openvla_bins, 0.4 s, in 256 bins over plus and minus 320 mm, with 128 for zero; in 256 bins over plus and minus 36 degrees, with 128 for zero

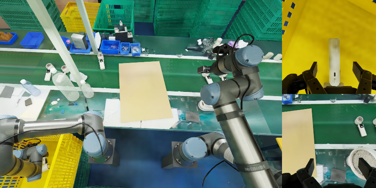R 374 -121 790, -2 4 100, 100 3 2, 88. L -837 541 1187, -6 45 89, 90 -35 24, 74. Camera 1023, 3 -52 -85

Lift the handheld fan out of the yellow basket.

128 128 128 128 128 128 255 128 132 135 128 128 128 181
